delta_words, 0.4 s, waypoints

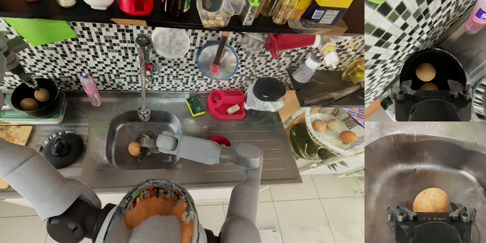R -145 1092 427, -59 79 19, 3 -21 98, 95. L -599 811 615, -8 98 20, 77 18 -61, 84. Camera 1113, 10 87 49, 99 -11 0

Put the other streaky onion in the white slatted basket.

R up 1 away 1 tipaway 0 close 67 L tipaway 0 open 1
